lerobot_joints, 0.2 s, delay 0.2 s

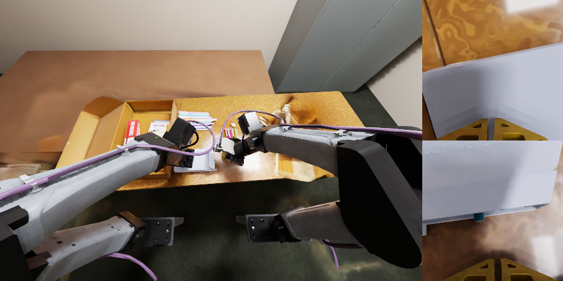R joints 17 96 43 -24 -31 -62, 256 -62 23, 4 55 -83, 99 -11 -2, 0. L joints -31 84 42 -33 -5 -20, 246 99 41, 27 -6 -96, -18 -98 1, 0. Camera 53 2 565, 46 -2 -89, -3 -100 1
{"right_j1.pos": 17.5, "right_j2.pos": 95.6, "right_j3.pos": 43.4, "right_j4.pos": -23.9, "right_j5.pos": -31.0, "right_j6.pos": -62.2, "right_grip.pos": 0, "left_j1.pos": -30.8, "left_j2.pos": 84.2, "left_j3.pos": 42.4, "left_j4.pos": -32.8, "left_j5.pos": -4.9, "left_j6.pos": -20.2, "left_grip.pos": 0}

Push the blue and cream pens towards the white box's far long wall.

{"right_j1.pos": 18.3, "right_j2.pos": 97.8, "right_j3.pos": 42.4, "right_j4.pos": -24.1, "right_j5.pos": -31.3, "right_j6.pos": -62.0, "right_grip.pos": 0, "left_j1.pos": -30.7, "left_j2.pos": 85.1, "left_j3.pos": 41.0, "left_j4.pos": -32.7, "left_j5.pos": -4.8, "left_j6.pos": -20.2, "left_grip.pos": 0}
